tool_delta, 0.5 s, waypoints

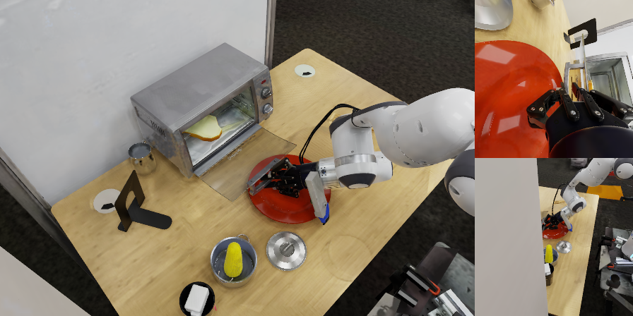R 87 847 579, -90 41 14, -34 -87 34, 26. Camera 902, 0 78 62, 100 0 0

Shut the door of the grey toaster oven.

R493498500499496500501
